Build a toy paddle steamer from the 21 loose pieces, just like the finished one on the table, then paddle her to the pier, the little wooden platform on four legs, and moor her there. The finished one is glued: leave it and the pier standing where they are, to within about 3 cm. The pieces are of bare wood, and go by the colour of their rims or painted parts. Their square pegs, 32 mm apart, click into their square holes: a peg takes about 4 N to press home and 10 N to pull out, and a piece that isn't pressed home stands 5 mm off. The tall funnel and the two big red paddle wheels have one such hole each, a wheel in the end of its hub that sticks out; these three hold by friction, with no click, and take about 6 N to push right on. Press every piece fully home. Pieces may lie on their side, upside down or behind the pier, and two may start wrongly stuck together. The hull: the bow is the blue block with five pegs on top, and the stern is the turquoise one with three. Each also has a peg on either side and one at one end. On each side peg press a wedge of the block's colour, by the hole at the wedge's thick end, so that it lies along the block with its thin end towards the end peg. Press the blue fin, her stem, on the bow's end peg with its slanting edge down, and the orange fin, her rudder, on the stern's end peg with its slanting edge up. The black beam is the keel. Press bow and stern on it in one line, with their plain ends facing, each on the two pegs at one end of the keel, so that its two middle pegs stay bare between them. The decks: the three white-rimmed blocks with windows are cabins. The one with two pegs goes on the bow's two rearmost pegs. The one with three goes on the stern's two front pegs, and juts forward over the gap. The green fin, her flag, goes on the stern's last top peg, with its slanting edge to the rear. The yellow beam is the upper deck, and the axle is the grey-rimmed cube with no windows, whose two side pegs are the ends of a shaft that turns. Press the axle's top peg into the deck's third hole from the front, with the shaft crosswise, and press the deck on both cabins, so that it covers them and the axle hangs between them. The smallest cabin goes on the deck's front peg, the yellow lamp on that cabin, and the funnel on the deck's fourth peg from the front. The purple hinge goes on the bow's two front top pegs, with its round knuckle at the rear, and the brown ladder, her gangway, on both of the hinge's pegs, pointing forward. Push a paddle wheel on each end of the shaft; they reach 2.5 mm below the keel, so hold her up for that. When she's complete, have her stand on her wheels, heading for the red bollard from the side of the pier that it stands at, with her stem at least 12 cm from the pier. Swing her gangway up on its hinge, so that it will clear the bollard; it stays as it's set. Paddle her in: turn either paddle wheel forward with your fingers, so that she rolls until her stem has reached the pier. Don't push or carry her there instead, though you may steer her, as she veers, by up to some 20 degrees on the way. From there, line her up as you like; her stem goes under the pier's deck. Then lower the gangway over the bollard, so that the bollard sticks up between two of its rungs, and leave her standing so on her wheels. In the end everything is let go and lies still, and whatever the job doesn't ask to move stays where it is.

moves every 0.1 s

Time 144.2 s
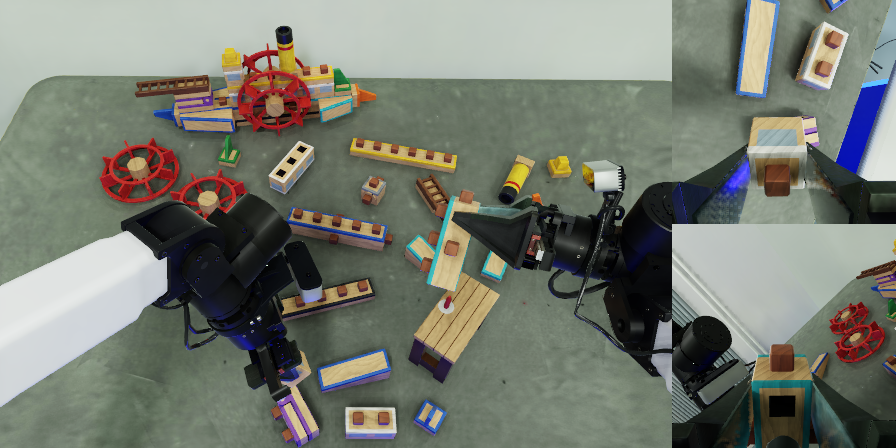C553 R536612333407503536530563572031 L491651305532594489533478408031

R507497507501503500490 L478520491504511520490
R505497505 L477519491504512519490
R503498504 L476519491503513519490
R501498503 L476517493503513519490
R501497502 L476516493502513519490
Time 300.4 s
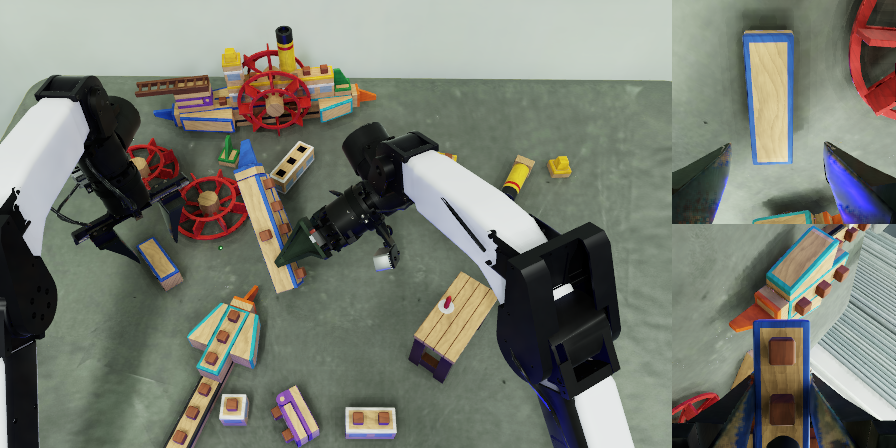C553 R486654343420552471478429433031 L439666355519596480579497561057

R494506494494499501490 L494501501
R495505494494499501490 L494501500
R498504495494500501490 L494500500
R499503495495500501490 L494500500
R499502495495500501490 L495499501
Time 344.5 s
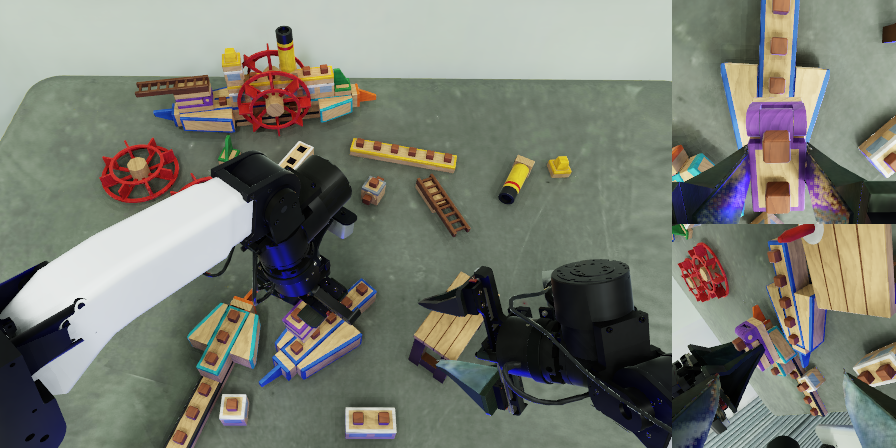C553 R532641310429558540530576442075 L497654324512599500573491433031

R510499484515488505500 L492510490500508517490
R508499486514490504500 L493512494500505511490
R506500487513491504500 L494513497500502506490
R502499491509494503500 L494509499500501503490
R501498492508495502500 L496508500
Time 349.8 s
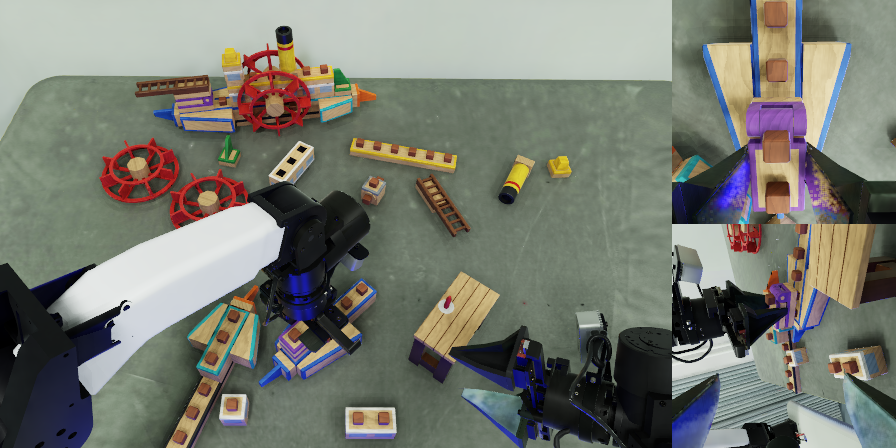C553 R538643300417539540531592475075 L495664322500600499570499428031

L501503501
L501502501
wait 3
L500505499499500500490
L499510498499500501490
L498511498498500502490
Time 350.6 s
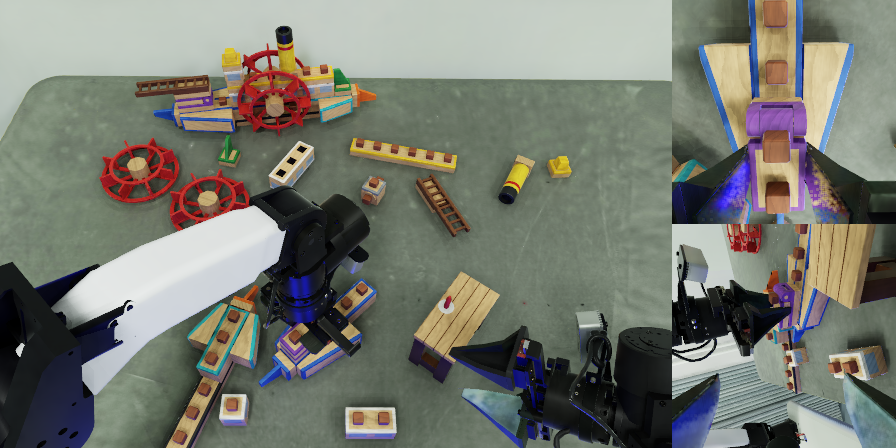C553 R538643300417539540531592475075 L495666322501600499570499428031

L497511497498500502490
L497509497498500502490
L497508497
L497508497
L497508497
L497508497
L497508497
L500501500500500500490
L502493502501500499490
L501496501
L500498500
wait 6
L501499500500500500516
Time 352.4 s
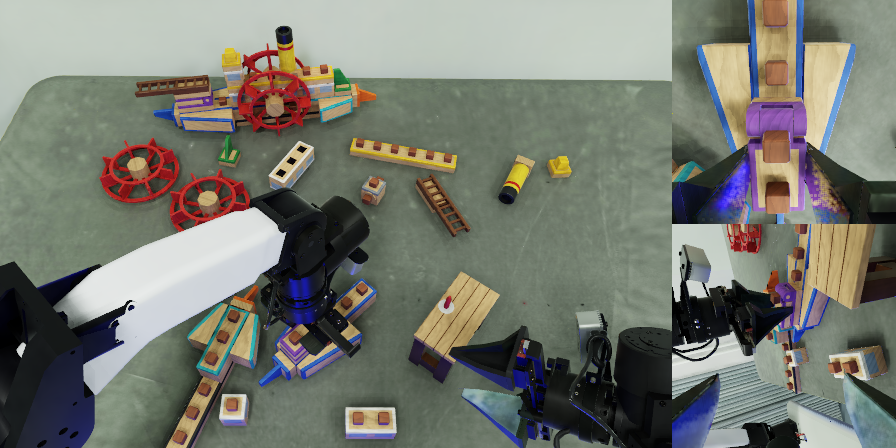C553 R538643300417539540531592475075 L495666322501600499570499428031

L501499500500500500516
L500499500500500500513
hold
hold
hold
hold
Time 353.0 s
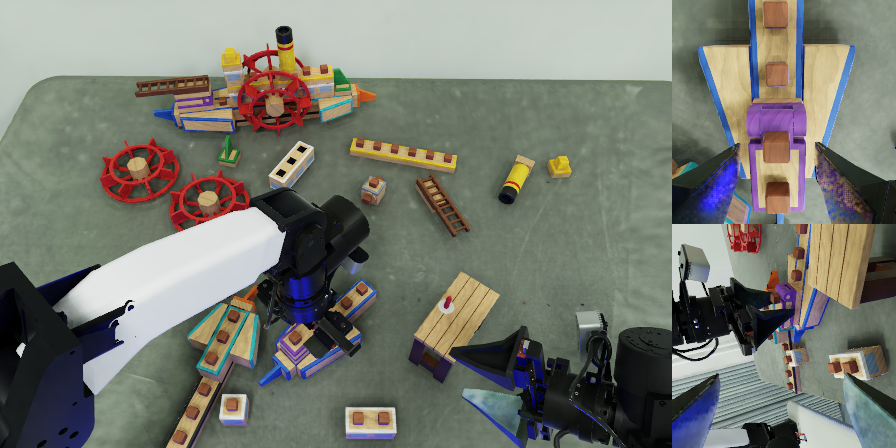C553 R538643300417539540531592475075 L495666322501600499570499428045

R500495507501500498482 L501486500
R501490514502500495482 L501473501
R503485523504500492490 L494468500497503495500
R504483528504500490500 L486470498494505490500
R504484531505500488500 L482480499493508485500
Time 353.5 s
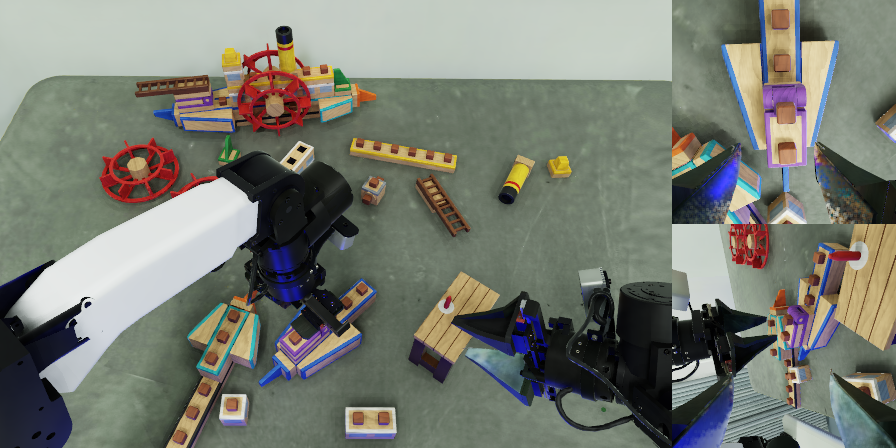C553 R539635310421545542540589480058 L492654323509600497567491426045

R504485531505500488500 L483489499494510482500
R504488532504499487500 L485496498496512480500
R504489533504498487500 L488496498498512478500
R504491534504498486500 L489495499502511478500
R504492534504498486500 L490495499504511478500
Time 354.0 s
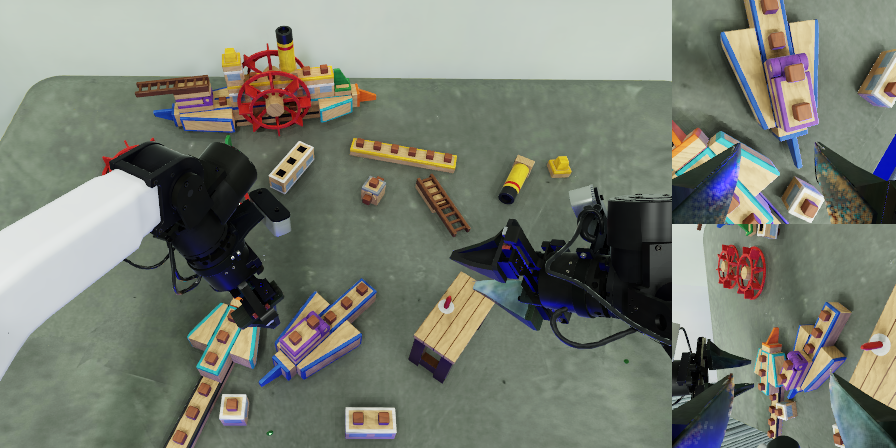C553 R541628326430556544557581487058 L483651323537592489550471419045

R504494534504497486500 L490495499506511478500
R505497534503497486500 L490494498508510478500
R505499535503496485500 L491493497510509479500
R505501535503496484500 L491491498511509479500
R505504535503495484500 L491491497513508480500
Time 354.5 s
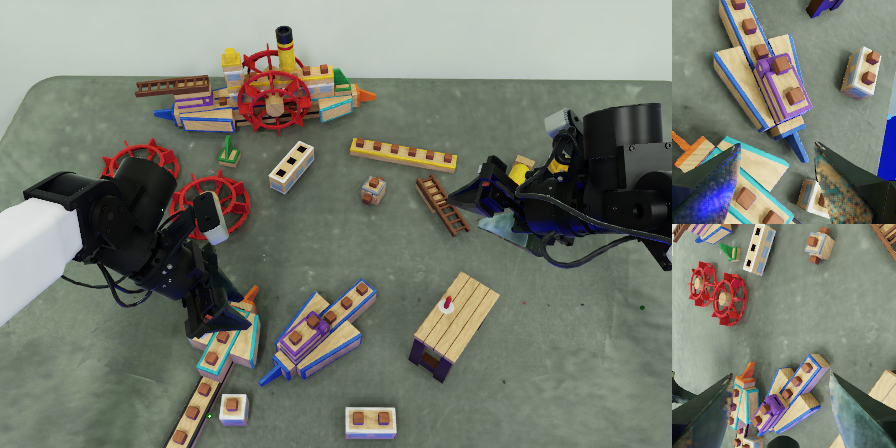C553 R543624344441568544574567496058 L476649321563578494530469410045

R505506535502494484500 L490490496514508480500
R505509535502493483500 L491489496516507481500
R505512534501493483500 L492490496516506482500
R505515533501492482500 L493490496515505485500
R506518533500492482500 L493490495514504487500
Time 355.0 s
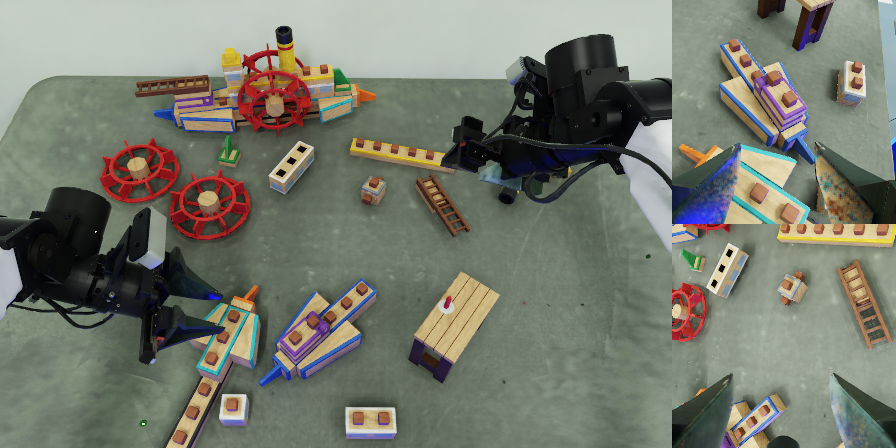C553 R545627362455579542588546508058 L470645320580560505518484403045

R506522531500491481500 L494491495513504489500
R506525530499490481500 L495492495512503490500
R506528526499489482500 L496493496510502491500
R507530523498490482500 L497493496509502492500
R507529519498490484500 L499495497506502494500
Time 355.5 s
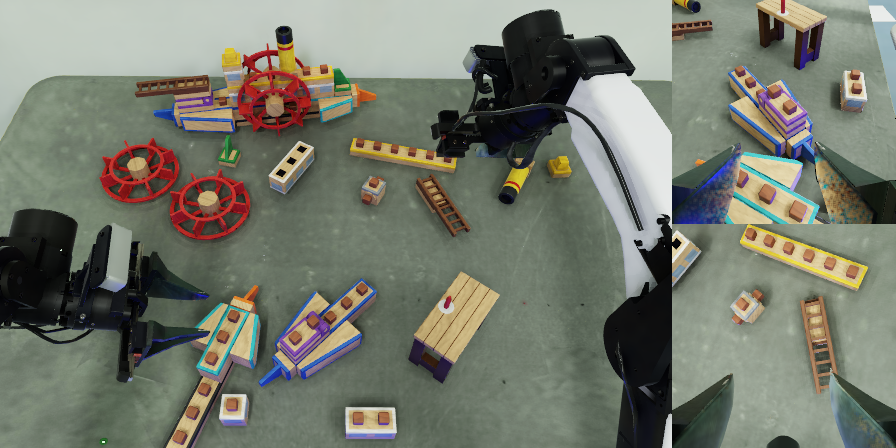C553 R548636376472588537595521523058 L467643318586550511514498401045

R505529515497491485500 L501497498503502496500
R505527511497492487500 L502498498
R504526509497493489500 L502498498
R504524507497494491500 L502499498
R503522505497495492500 L502499498
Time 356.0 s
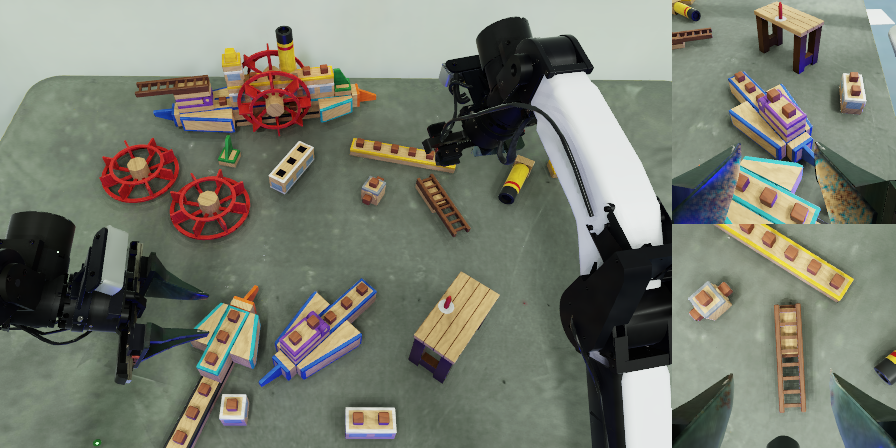C553 R549644382482593533594506534058 L467642318587548511513500401045

R501517502497497494500 L501499499
R500515502498497496500
R500515502498498496500
R501515502498499497500
R500515501498499498500
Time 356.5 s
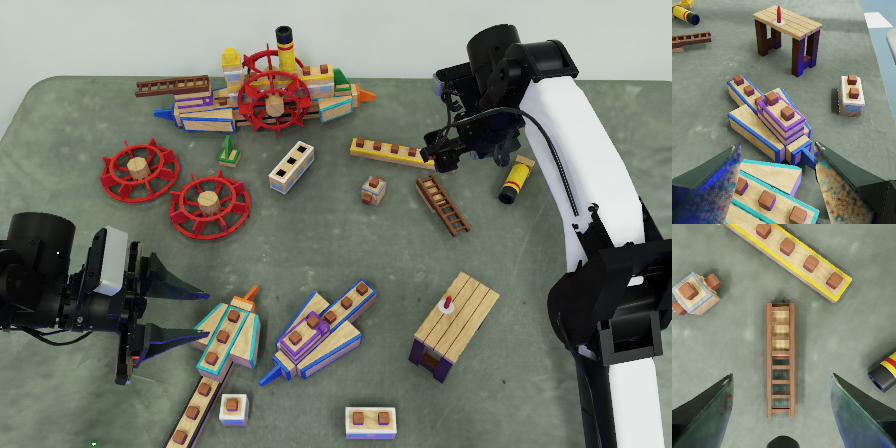C553 R550649383487594531592500538058 L468642318588547511512500401045

R499515502
R499513502
R499514502
R498516501
R499514501
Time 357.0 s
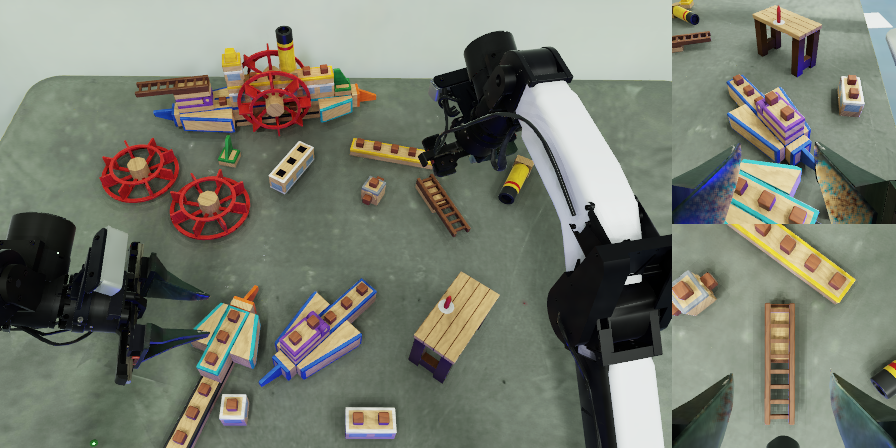C553 R550651384487594531592500539058 L468642318588547511512500401045

R499510500
R499509500
R499508499
R499507500
R499507500
R499507499
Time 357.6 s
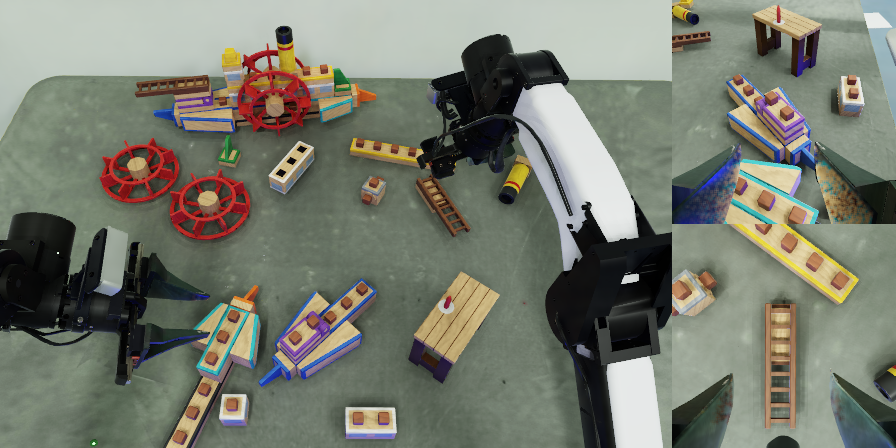C553 R550653384487594531592500539058 L468642318588547511512500401045

R500504499
hold
hold
hold
R499510503
R497520506
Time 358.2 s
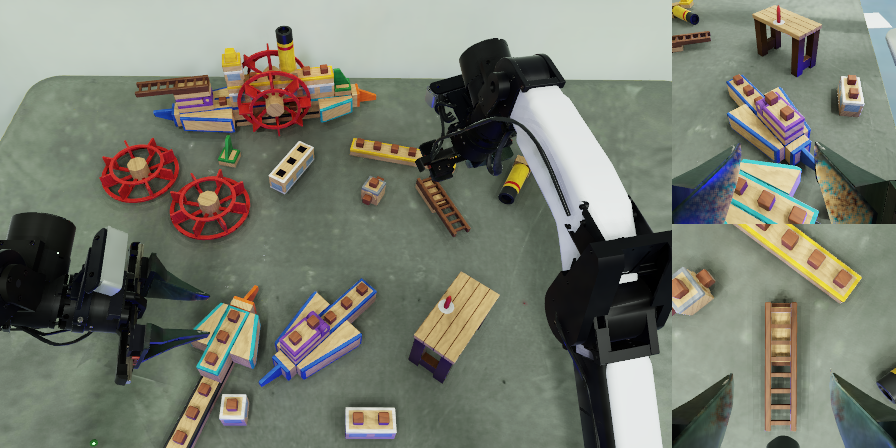C553 R550654384487594530592500539058 L468642318588547511512500401045

R496527508499501500500
R496528509
R497524508
R497521508
R497519507
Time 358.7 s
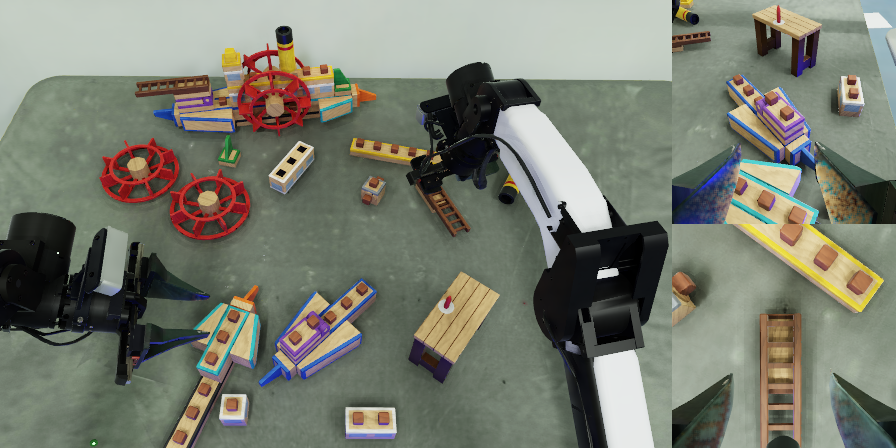C553 R548666388487595529592500538058 L468642318588547511512500401045

R497518506
R498511503
R499509503
R498508503
R499508503
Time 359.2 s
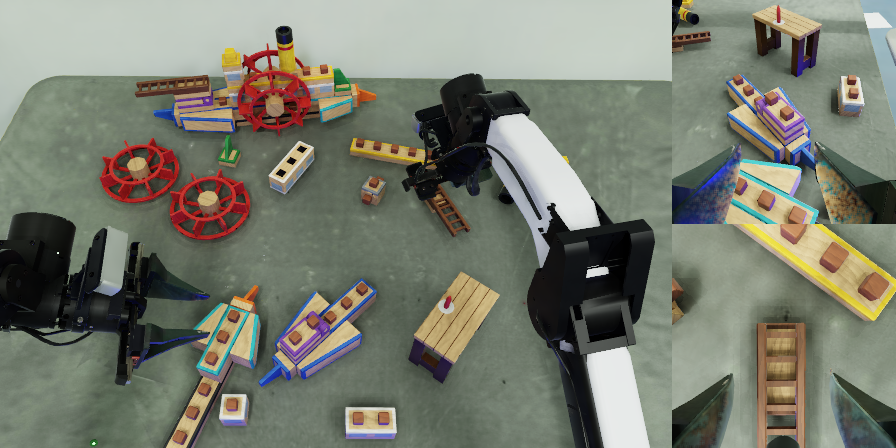C553 R547672390487595529592500538058 L468642318588547511512500401045

R499507503
R498507503
R498506503
R498506503
R499508502
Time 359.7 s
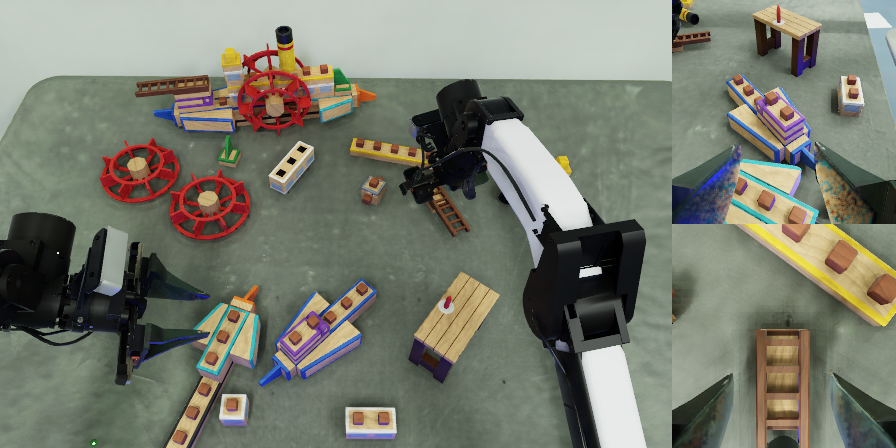C553 R547676391487595529592501538058 L468642318588547511512500401045

R500504502
R500502502
hold
hold
hold
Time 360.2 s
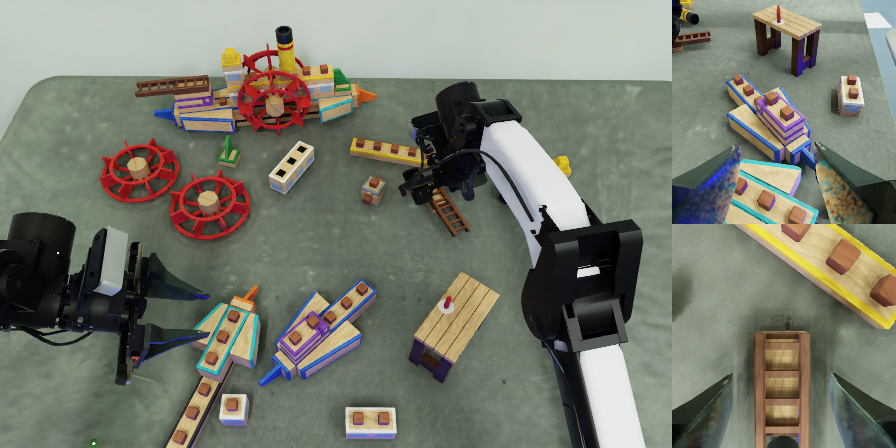C553 R547677391487595529592501538058 L468642318588547511512500401045

hold
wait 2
R500500500500500500460
R500500500500500500460
R500500500500500500460
R500500500500500500469
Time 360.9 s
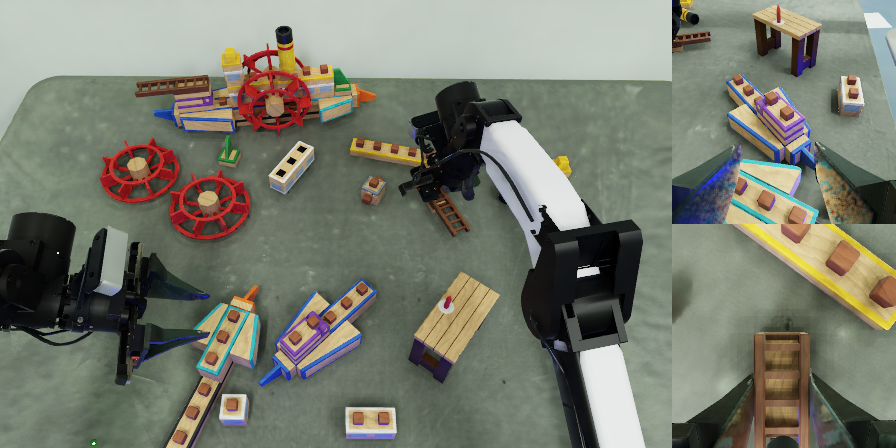C553 R547676391487595529592500538031 L468642318588547511512500401045

R500500500500500500469
R500500500500500500469
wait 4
R501487497 L494494497500497500500
R501475493 L488489493499495500500
R494467486499503500490 L483484488499492501500
R487464482498506501490 L481482484499491501500
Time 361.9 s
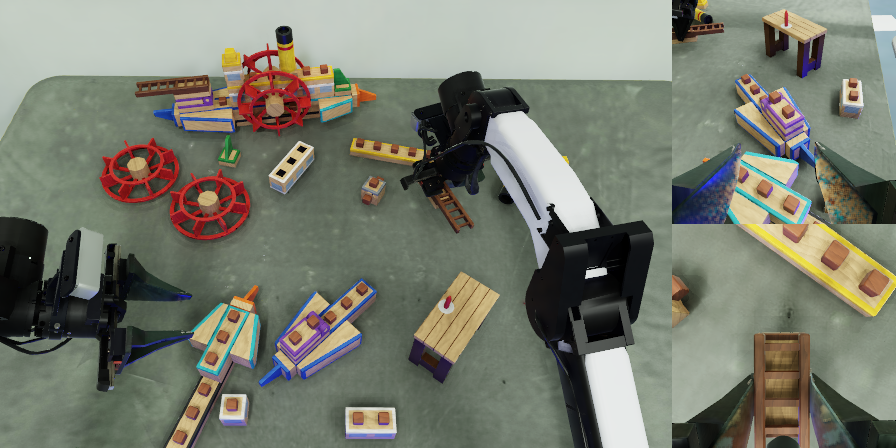C553 R546669388488595529593501536031 L463637315587547518520501402045

R477474478496510501490 L482484483499491501500
R473484475495512501490 L485487483498492501500
R473489474494513500490 L488490483498493501500
R474490474495514500490 L489491484499493501500
R476491473495515500490 L491493486499494501500
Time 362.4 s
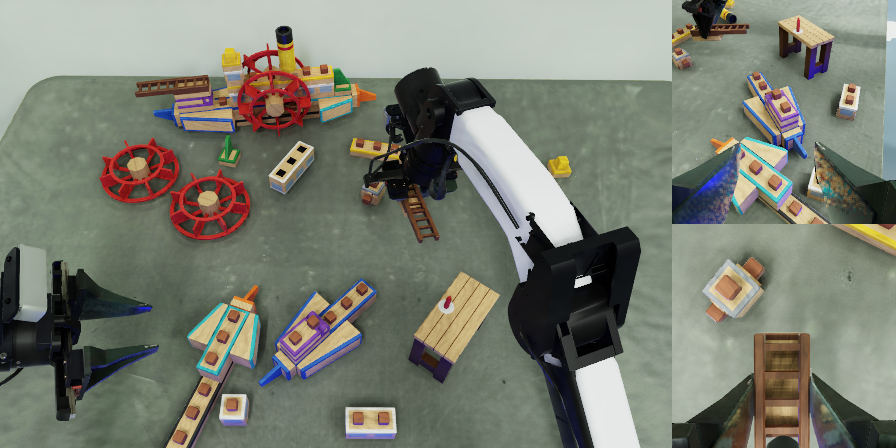C553 R533663377492597523598504519031 L456631308583547529533500405045

R476490474496516500490 L492494487499495501500
R476491473496516499490 L494495488499495501500
R477493472496516498490 L495496488499496501500
R479493470496516498490 L496497490499496501500
R480492470497516498490 L496497490499496501500
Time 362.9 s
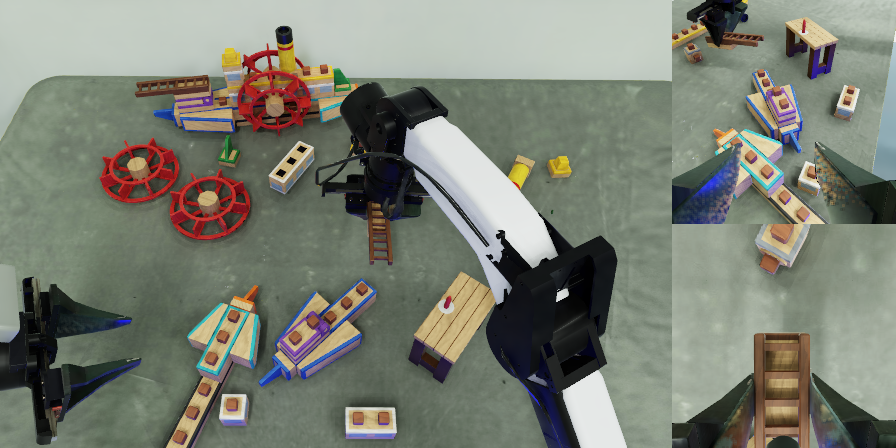C553 R520660365498598519600503496031 L453628304581548534539500408045

R482492470498516497490 L496498491500496501500
R482492470498516497490 L497499492499497501500
R483492469499517497490 L499500495
R484492468499517496490 L499501498
R485491468501517496490 L499501499
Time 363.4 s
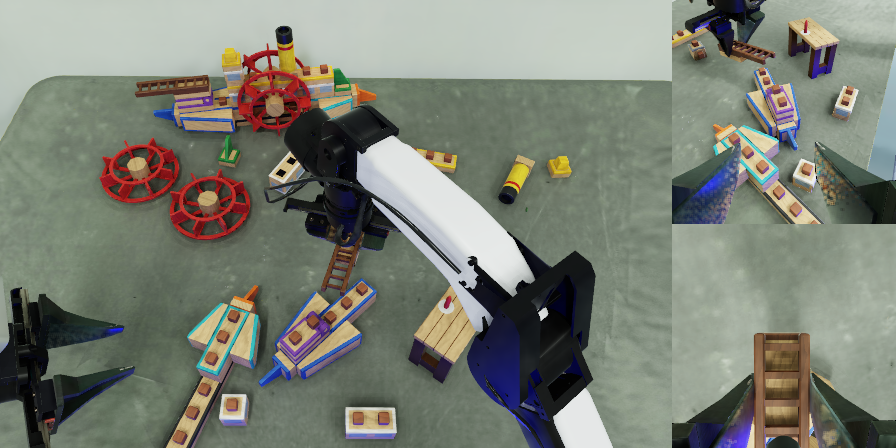C553 R509658351505599516596500472031 L453627301580548536542499409045

R487491467501517496490
R488490467502517496490
R490490467503518495490
R491491468504517495490
R493491469504516495490
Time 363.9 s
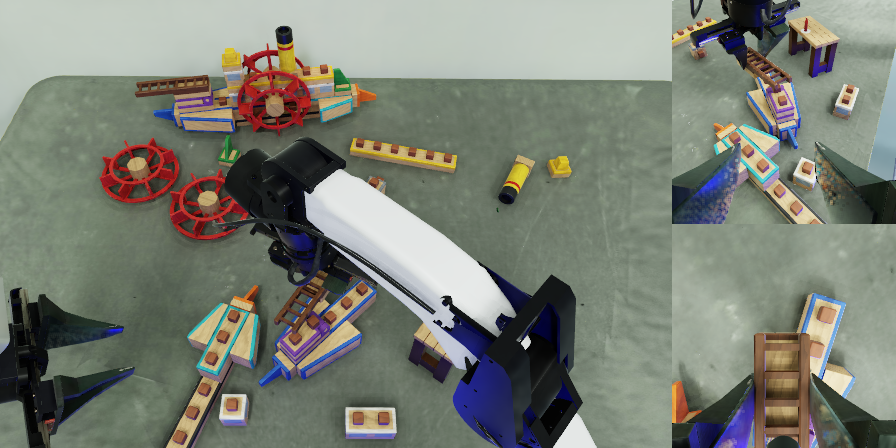C553 R500654336513598517586497450031 L452627301579549537542499409045

R496491473504515496490
R498492475504514496490
R499493479505512496490
R500494480505510496490
R501495483504509497490
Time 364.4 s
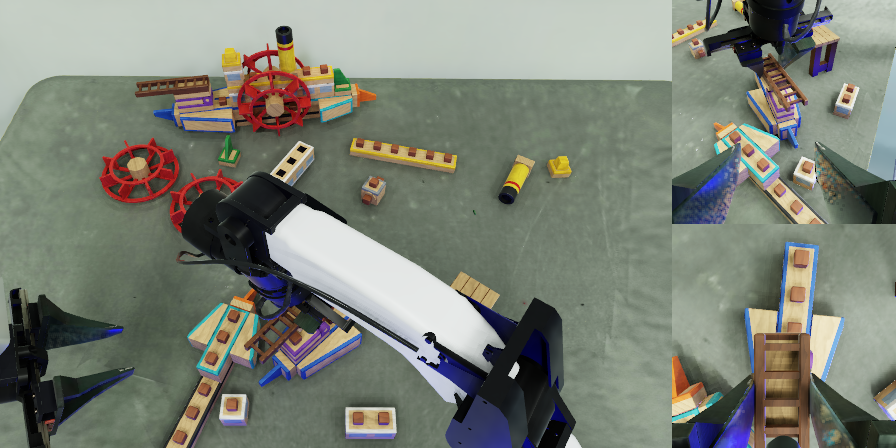C553 R496653326519596520577498436031 L452627301579549537542499409045

R502495485504508497490
R505495491503506497490
R505498493502504497490
R505501495502503497490
R504500496502502497490
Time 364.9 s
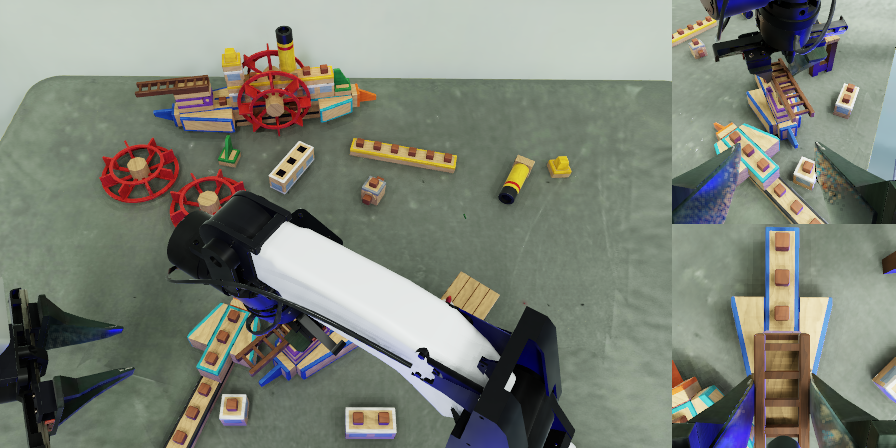C553 R495653321522595521571500429031 L452627301579549537542499409045

R503501498
R504502501
R504503501
R504503501
R504505501
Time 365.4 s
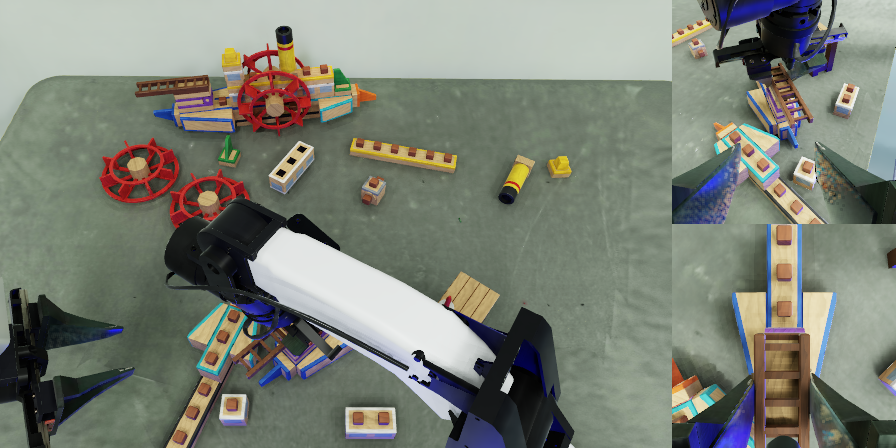C553 R494655322521595522570501429031 L452627301579549537542499409045

R505503501
R505501500
R506500500
R506499500
R506499500
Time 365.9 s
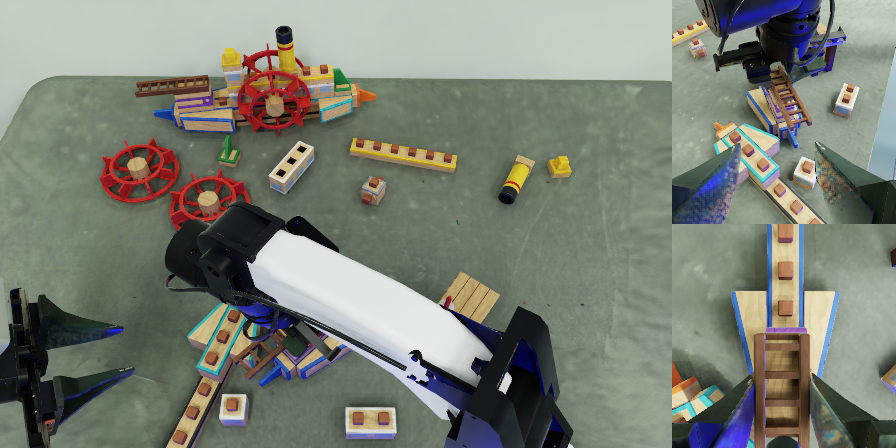C553 R494656322521595522570501429031 L452627301579549537542499409045

R506499500
R505499500
R503498500
R502498500
hold
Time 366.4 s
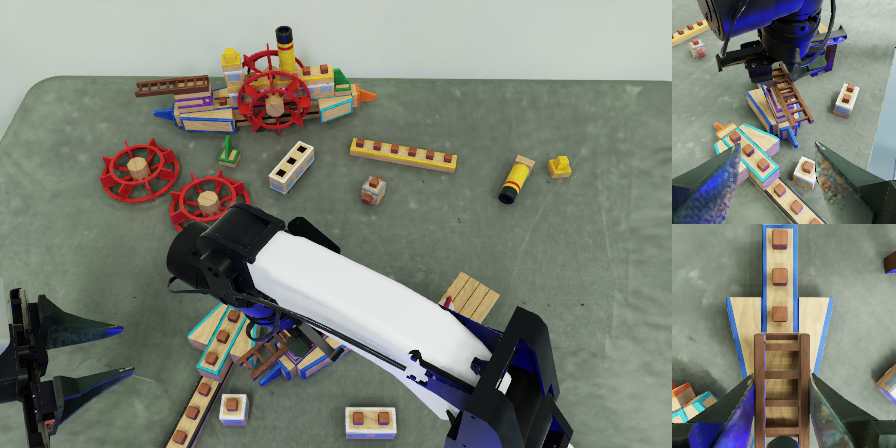C553 R495656322524595522570499429031 L452627301579549537542499409045

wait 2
R500501500
R499503499500500501490
R499505499
R498507500
R498507500
R498507500
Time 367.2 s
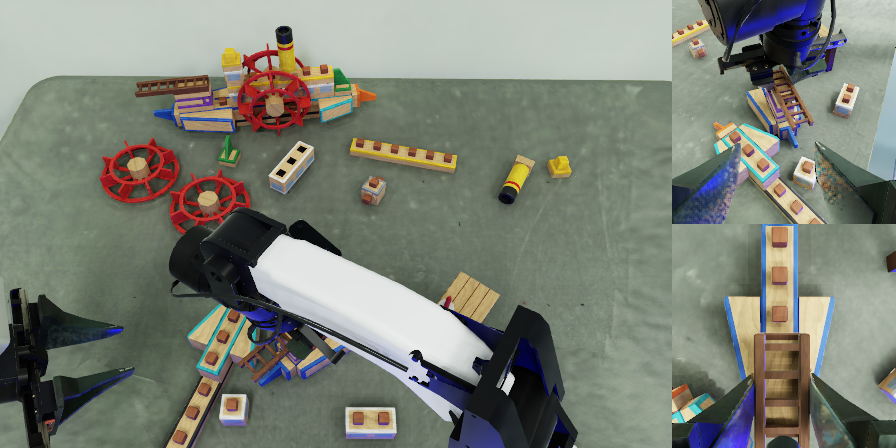C553 R495658321523595523570500429031 L452627301579549537542499409045

R498505500
R498504500
R499505499
R499505499
R499504499
